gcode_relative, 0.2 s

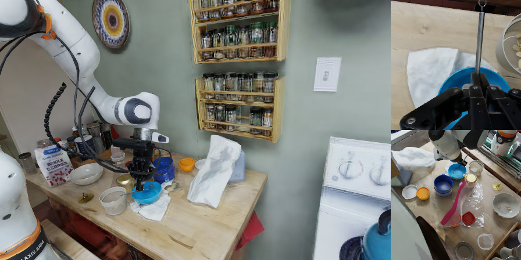R 350 -49 78, -44 -7 -90, -13 99 -2, 5. Camera -69 -608 546, 77 53 -37, 54 -84 -8

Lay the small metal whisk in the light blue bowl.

G91 G1 X0.1 Y0.4 Z-5.7 A-0.1 B0.3 C0.7 S0.4
